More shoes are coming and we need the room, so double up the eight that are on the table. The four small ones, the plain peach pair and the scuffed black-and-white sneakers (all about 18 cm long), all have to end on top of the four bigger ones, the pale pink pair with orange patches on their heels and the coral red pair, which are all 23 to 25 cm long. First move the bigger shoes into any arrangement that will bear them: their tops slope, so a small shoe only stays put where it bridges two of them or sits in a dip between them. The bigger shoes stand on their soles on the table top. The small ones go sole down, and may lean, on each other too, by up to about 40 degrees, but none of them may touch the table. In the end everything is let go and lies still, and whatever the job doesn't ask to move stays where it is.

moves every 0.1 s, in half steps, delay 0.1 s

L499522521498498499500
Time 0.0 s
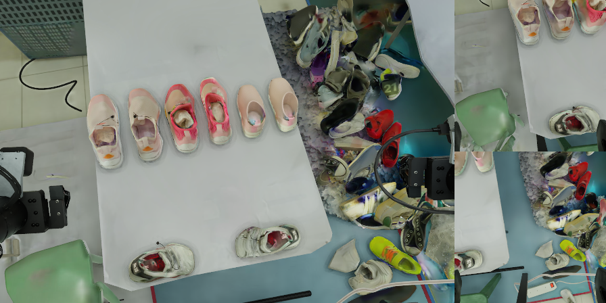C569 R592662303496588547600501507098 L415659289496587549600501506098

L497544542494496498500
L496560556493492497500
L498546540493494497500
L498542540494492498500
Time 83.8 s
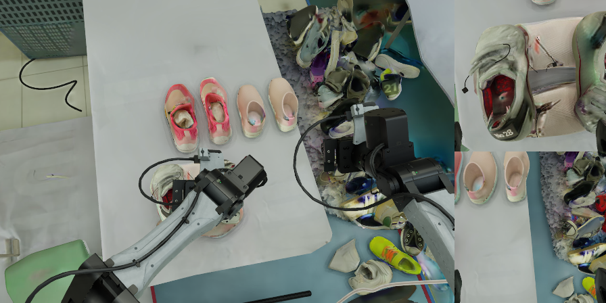C569 R563691327489582556599503515098 L479707305469588536595530510097

R473548526501504496500 L444450485505504491500
R462560533501502496500 L428442482505504491500
R477552517 L448448489505502491500
R478550518497504497500 L451448488505504491500
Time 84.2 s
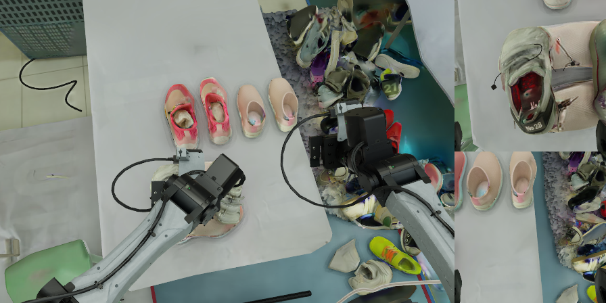C569 R557698332489581558599502516098 L470700303473588539596525510097

R473548526503504499500 L444454483503504493500
R465560532 L429446480503504491500
R477554515497504497500 L450452486505504493500
R477552517 L451454484505506493500
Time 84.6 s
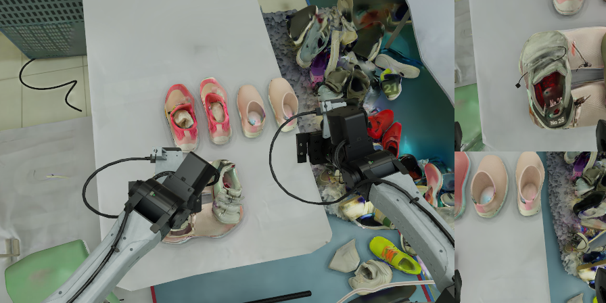C569 R552704337488579560599503517098 L461693301477588541597521511097

R471548526501504496500 L444458479502506494500
R464558534503502497500 L428450475503504493500
R477544521 L450458479502506494500
R477540521 L451460477500508494500
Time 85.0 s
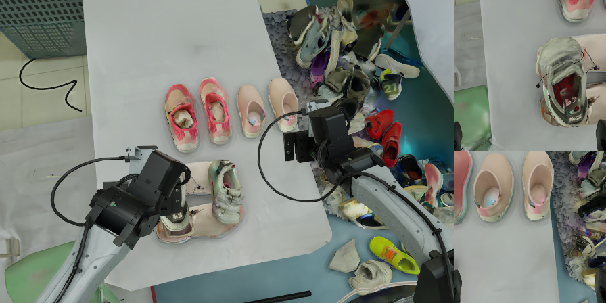C569 R546711341487578561598502518098 L452686299480587544598517511097

R470542529503504497500 L445462475498508495500
R460552538505502498500 L431450472501506492500
R472534530 L455456479505506493500
R471526532506504500500 L458454480505508493500
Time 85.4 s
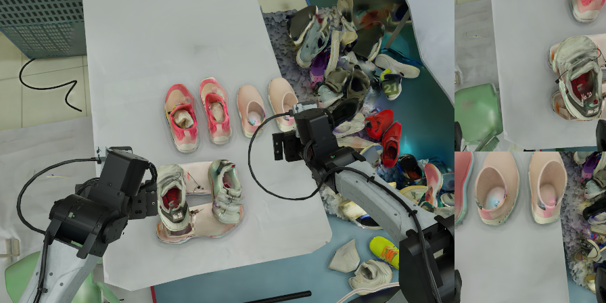C569 R541719344487579561598501519098 L442681297483588544598514511097

R466524541508504501500 L452450480503510493500
R455536545508502501500 L437438481506508489500
R470532529 L462438488512510492500
R469532531505504498500 L466436487512512492500
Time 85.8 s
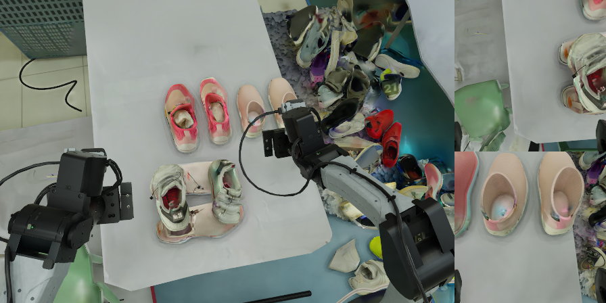C569 R536724349486577563598501520098 L434677294485589542599512511097

R464528540509504499500 L458438482510510491500
R458534544509504499500 L447432482511508489500
R472532530 L464440487512510492500
R477528528504504500500 L476444489512514492500
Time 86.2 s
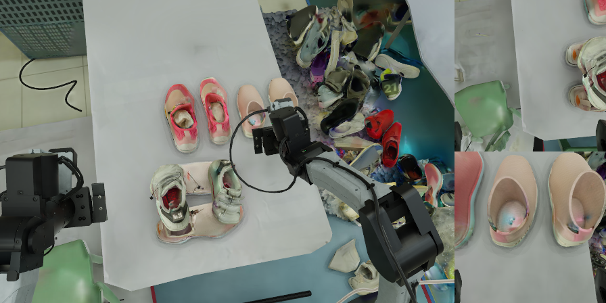C569 R530729353486575564598501521098 L425671292488589544599507512097

R476518530506504500500 L479452488509512493500
R477518528506504500500 L478452490510510495500
R479520522504502500500 L484456492510510495500
R482516519 L488462493508508495500
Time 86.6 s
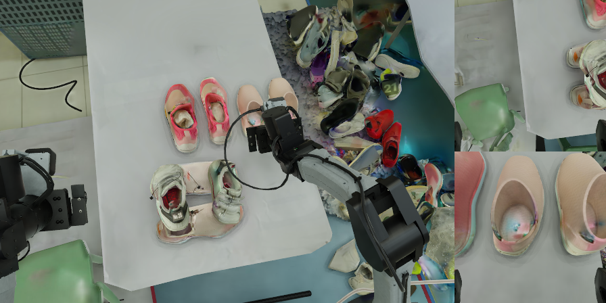C569 R527734357485574565598501521098 L419665290492588546599504510097

R484512520504504500500 L489466494508508496500
R485510518506504500500 L493470497506506496500
R485510518506504500500 L493474497506506496500
R488512515 L492474499506506496500
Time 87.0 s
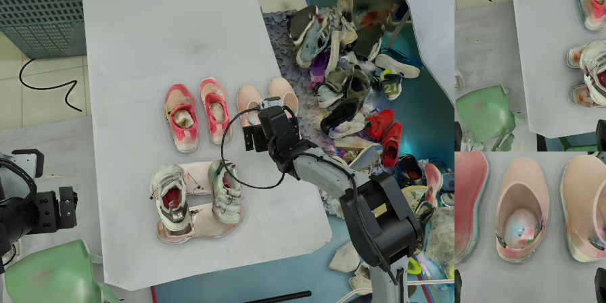C569 R525735358485573566598501521098 L417663289494588547600503508097

R488514515 L491474497505506498500
R491508514 L496476499505504498500
R491506512 L501480498505504498500
R494502511 L503482499505504498500
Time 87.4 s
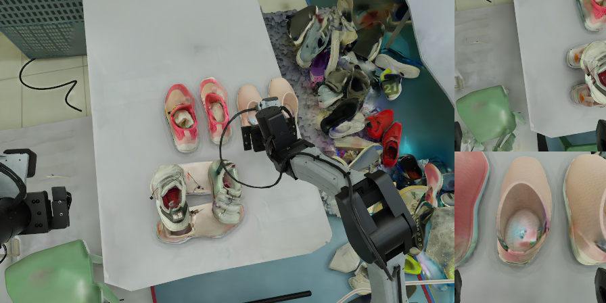C569 R524736359485573566598500521098 L415661289495588548600502507097

R495502509 L503482499
R495502509 L503482499
R495504509 L503482499
R495504509 L503484499
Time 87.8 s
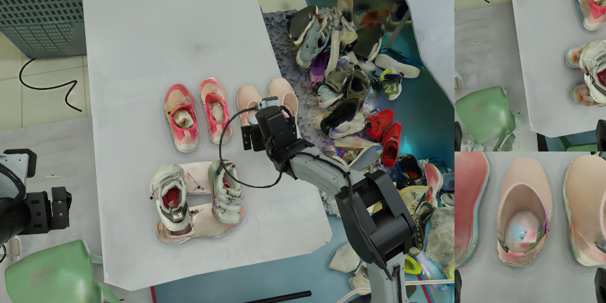C569 R524736359485573567598500521098 L415661289496588548600501507097

R495502509 L503482499
R495502509 L502486501
R495502509 L502488501
R495504509 L500490500
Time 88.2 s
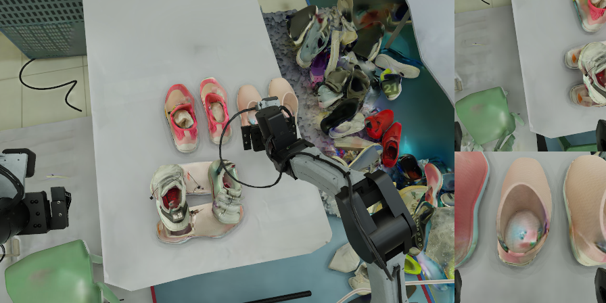C569 R524736359485573567598500521098 L415661289496587549600501506097

R495504509 L501490498
R496504505 L501490498
R496502505 L503490499
R498502506 L503490499
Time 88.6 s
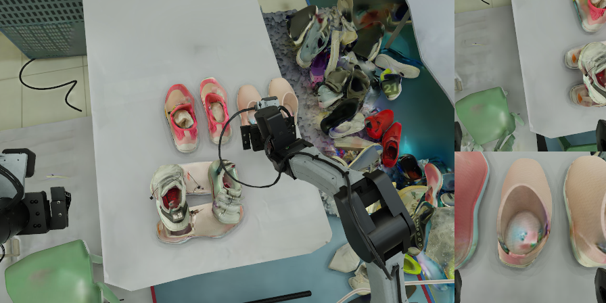C569 R524736360486573567598500520098 L415661289496587549600501506097

R496502505 L501490498
R498502506 L501490498
R498502506 L503490499
R498502506 L503490499
R498502506 L503490499
R498502506 L503490499
R497502503 L503490499
L500492500
L500494500
hold
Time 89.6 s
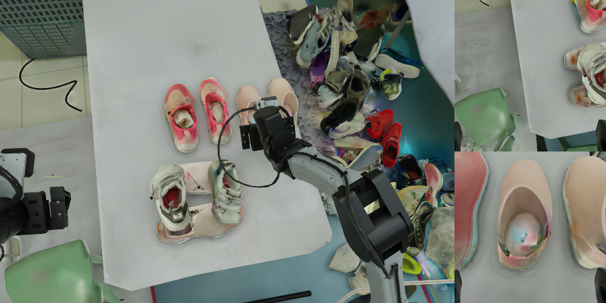C569 R524737360486572568598500520098 L415660289496587549600501506097

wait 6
R496516518
R492530533
R493546542
R497550542498502499500
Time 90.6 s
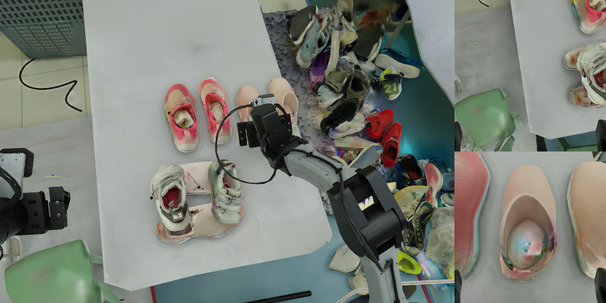C569 R521741365486572568598500520098 L415659289497587550600501506097

R497548544
R498542544
R505528534
R508524529
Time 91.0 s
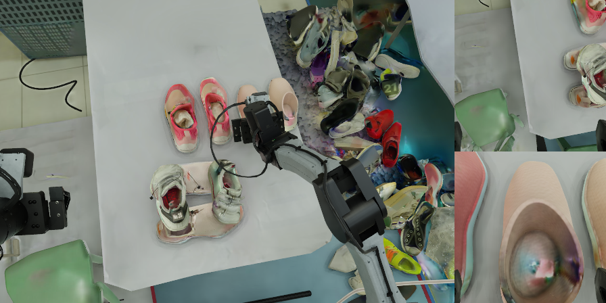C569 R518748371487572568598500519098 L415659289497587550600501506097

R509522527
R510524525
R513528518
R513522511494498498500
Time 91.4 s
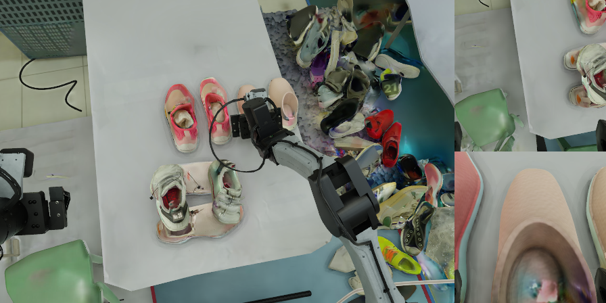C569 R518751375487570570598501518098 L415659289497587550600501506097

R512520509494498498500
R510518508494496498500
R510522508496496499500
R510526508494496498500
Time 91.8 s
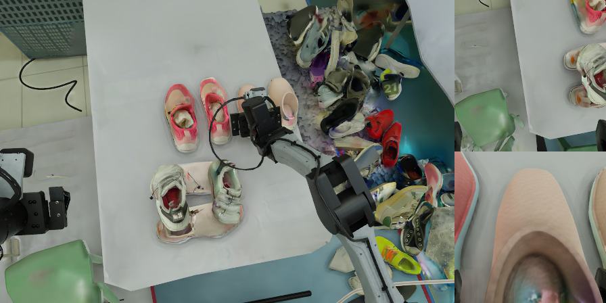C569 R517752377487571570598501518098 L415659289497587550600501506097

R510524508494496498500
R511516506496496499500
R510510502496496499500
R511508500496496499494
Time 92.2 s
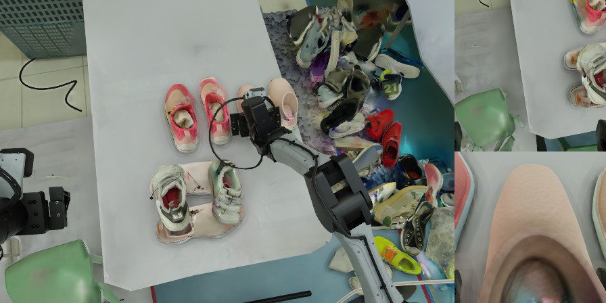C569 R517755378487571569598500518098 L415659289497587550600501506097

R511508500496496499494
R511508500496496499488
R511508500496496499488
R511508500496496499488
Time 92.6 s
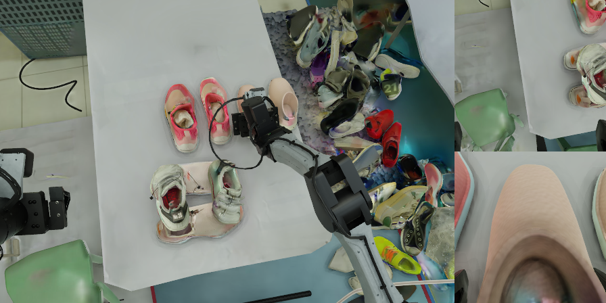C569 R518755378487571569598500518083 L415659289497587550600501506097

R509508499496498499488
R505508498496498499488
R501508496496498499488
R498506495496498499488
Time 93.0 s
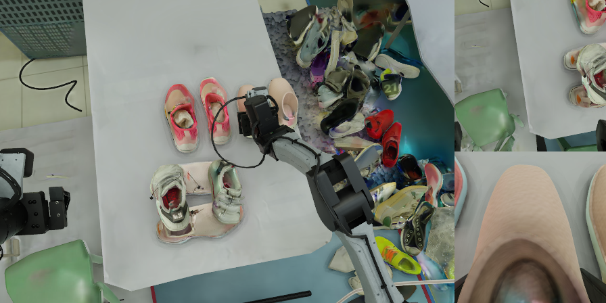C569 R519755379488571569598500518069 L415659289497587550600501506097

R498506495498498499488
R498506495498498499488
R498506495498498499488
R498506495498498499494
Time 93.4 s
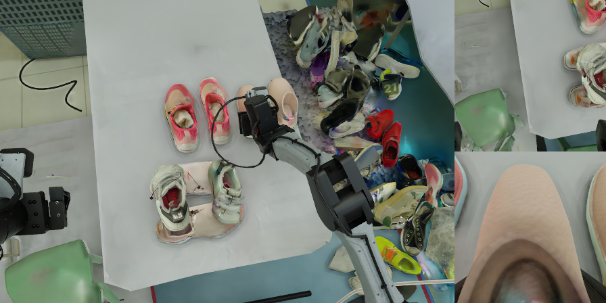C569 R519755379487571569598500518066 L415659289497587550600501506097

R500506496498498499494
R498506495498498499494
R500506496498498499504
R500506496
R500506496
R500506496
R498506495
R498506495
R500506496
R500506496
R498506495
R500506496
R500506496
R500506496
R498506495
R498506495
R498506495
R500506496
R498506495
R500506496
R500506496
R498506495
R500506496
R500506496
R500506496
R498506495
R498456495
R498408495
R496358499
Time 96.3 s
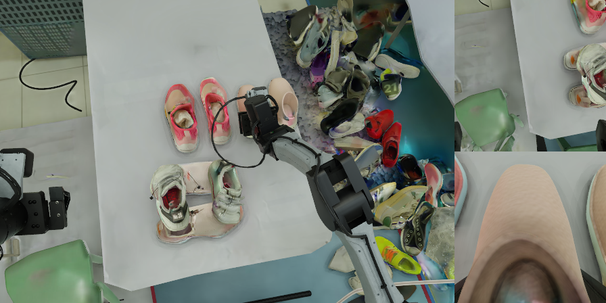C569 R520755377488574566598499519066 L415659289497587550600501506097

R491314507505498504500
R482322525516498508500
R477336538527500512500
R467318532526492512500
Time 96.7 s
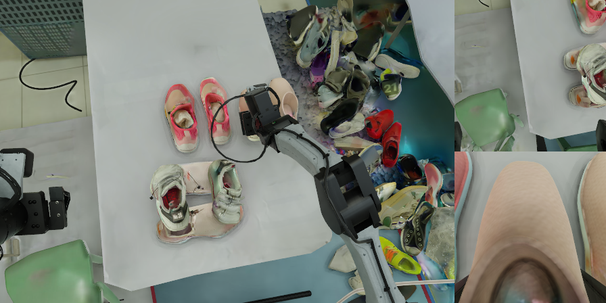C569 R520745374489579560598498521066 L415659289497587550600501506097

R472348524520492510500
R476358525522494510500
R464326523524488511500
R469338520522490508500
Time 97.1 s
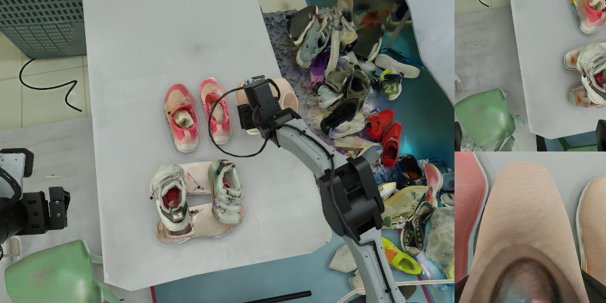C569 R519740374487580558597497526066 L415659289497587550600501506097

R474346524526494512500
R451344518526480512500
R455364511522482510500
R433352507522470508500
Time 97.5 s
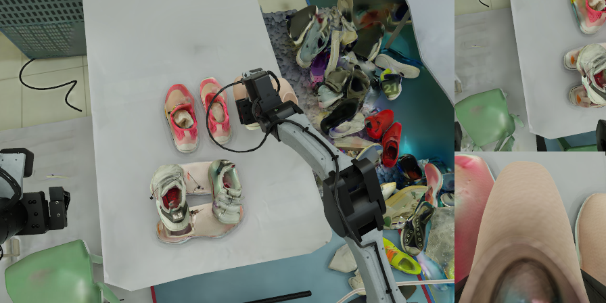C569 R516731376482578559595497532066 L415659289497587550600501506097

R419364500522460508500
R428374505524468509500
R424398497522462508500
R422422492523458507500
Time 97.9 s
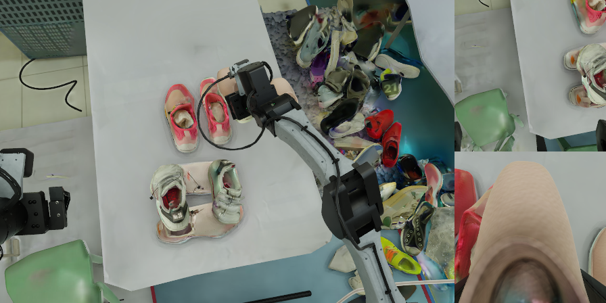C569 R506722376471575559588497548066 L415659289497587550600501506097

R409430492525450507500
R402448489527448508500
R404460488525450507500
R424472487519460505500
